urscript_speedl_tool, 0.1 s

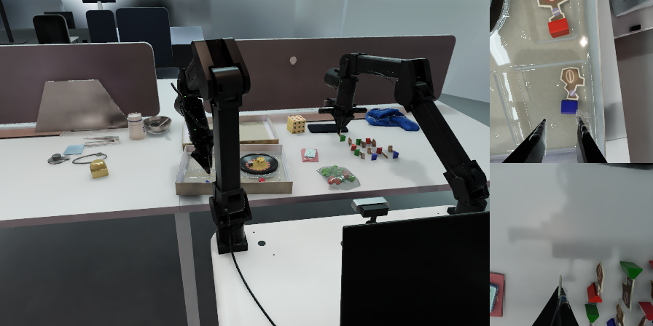R 338 497 1139, -3 100 1, 99 3 13, 1. L -103 486 860, 19 98 -5, -10 -3 -99, 29. Camera 559, 0 48 88, 100 0 0

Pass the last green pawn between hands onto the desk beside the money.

speedl(in_tool([-0.006, 0.000, 0.008, -0.06, -0.01, -0.01]), a=5) # right
rq_move(255) # right
speedl(in_tool([-0.009, 0.000, 0.003, 0.02, 0.03, 0.07]), a=5) # left
rq_move(173) # left
